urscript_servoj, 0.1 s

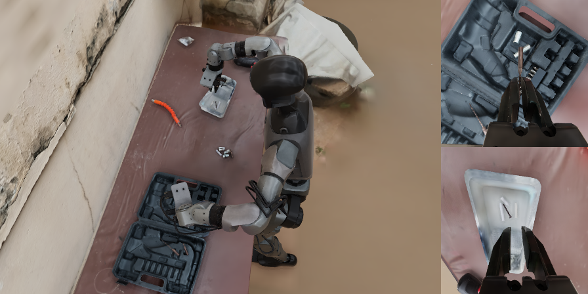R joints -67 -76 67 27 20 5 71, 281 -296 74, 2 17 -99, 98 -22 -1, 14. L joints -47 90 -52 3 -45 19 -51, 267 236 68, 22 -45 -86, -88 -47 1, 4. Camera 73 674 1119, 10 -55 -83, -98 -19 1
servoj([-1.1692, -1.3324, 1.1769, 0.4720, 0.3530, 0.0821, 1.2309]) # right
rq_move(212) # right
servoj([-0.8271, 1.5671, -0.9077, 0.0484, -0.7922, 0.3314, -0.8825]) # left
rq_move(242) # left

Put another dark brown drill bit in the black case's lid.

rq_move(215) # right
servoj([-0.7787, 1.6014, -0.8990, 0.1970, -0.8492, 0.2698, -0.8989]) # left
rq_move(255) # left
